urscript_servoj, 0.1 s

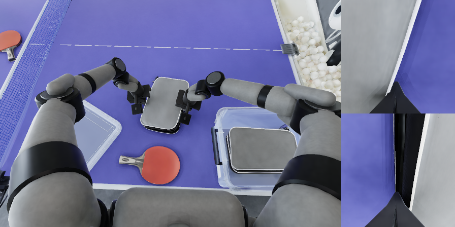R joints -61 31 -81 -86 -37 -23 -51, 415 -32 51, 4 15 -99, 21 97 16, 0. L joints -59 25 -75 -50 -58 -55 -21, 452 154 20, -6 -23 -97, -10 97 -22, 0. Camera 49 12 775, 42 2 -91, 4 -100 0
servoj([-1.0650, 0.5477, -1.4168, -1.4998, -0.6383, -0.4040, -0.8838]) # right
rq_move(255) # right
servoj([-1.0266, 0.4326, -1.3171, -0.8773, -1.0137, -0.9668, -0.3715]) # left
rq_move(255) # left

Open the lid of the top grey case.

servoj([-1.0496, 0.6313, -1.3886, -1.5652, -0.6574, -0.4309, -0.7052]) # right
